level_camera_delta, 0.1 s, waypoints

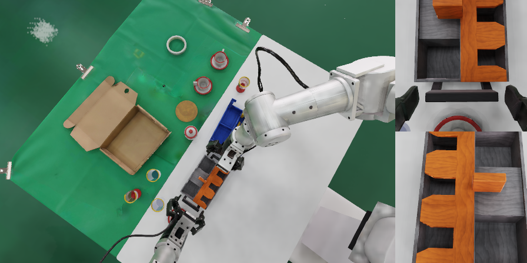R 93 820 5, -19 94 -28, -83 0 56, 100. L -23 821 -163, 24 91 35, 82 0 -57, 99. Camera 886, 0 99 15, 100 0 0

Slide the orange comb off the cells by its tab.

R500500500500500500499 L500500500501500500501
